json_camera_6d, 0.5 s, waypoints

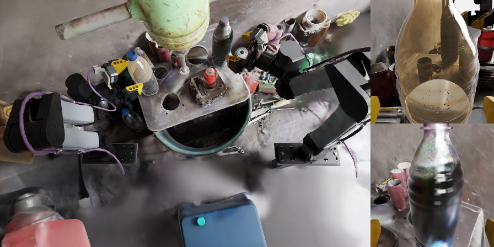R 179 -264 753, -77 -55 33, 62 -77 17, 92. L -185 -174 771, 85 -51 13, 53 81 -24, 92. Camera 812, -9 -29 -95
{"right": {"position": [0.179, -0.264, 0.753], "rotation": [-0.159, -0.330, -0.931, 0.620, -0.767, 0.166], "gripper": 0.092}, "left": {"position": [-0.185, -0.174, 0.771], "rotation": [-0.022, -0.276, -0.961, 0.530, 0.812, -0.245], "gripper": 0.092}}

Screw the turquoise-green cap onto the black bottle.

{"right": {"position": [0.178, -0.264, 0.752], "rotation": [-0.158, -0.327, -0.932, 0.622, -0.766, 0.163], "gripper": 0.093}, "left": {"position": [-0.215, -0.147, 0.720], "rotation": [-0.105, -0.388, -0.915, 0.515, 0.766, -0.384], "gripper": 0.086}}
